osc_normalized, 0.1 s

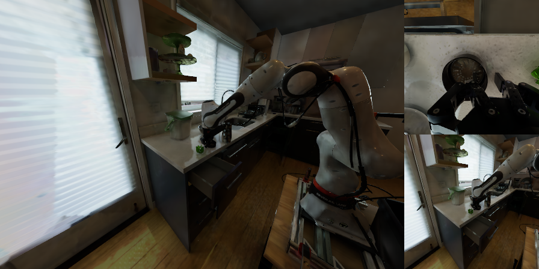R 666 38 19, 10 -15 -98, 2 99 -15, 40. Camera 159 659 413, 63 -69 -36, -74 -68 1

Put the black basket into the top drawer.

[-0.001, 0.000, 0.002, 0.000, 0.000, 0.000, 0.08]
